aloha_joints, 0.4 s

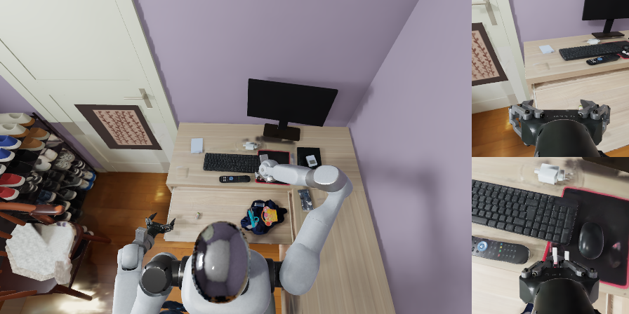R joints 38 63 -108 89 145 -21 30, 582 -155 117, 35 7 -93, 18 -98 0, 9. L joints 128 -72 -75 -137 -28 31 30, 305 346 202, 80 -20 -57, -25 -97 -2, 102. Camera -100 -45 1422, 53 3 -85, 2 -100 -2
[2.234, -1.265, -1.308, -2.384, -0.481, 0.537, 0.531, 1.00, 0.657, 1.100, -1.879, 1.548, 2.523, -0.365, 0.529, 0.09]

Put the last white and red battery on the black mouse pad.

[2.234, -1.265, -1.308, -2.384, -0.481, 0.537, 0.531, 1.00, 0.628, 1.109, -1.884, 1.522, 2.509, -0.351, 0.515, 0.00]
